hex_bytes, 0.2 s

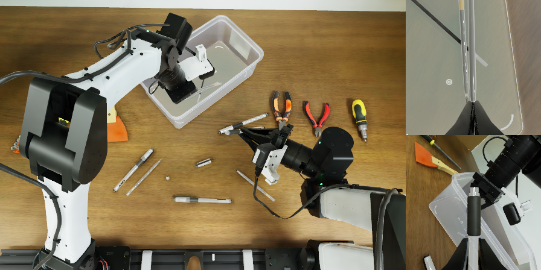R 104 605 235, -86 14 50, 24 -75 62, 10. L -39 687 381, 24 96 13, 52 -1 -86, 1. Camera 747, 1 93 36, 100 -1 0

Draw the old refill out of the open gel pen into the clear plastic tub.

800800800800800800FFF8027FC7E3804815804FFF
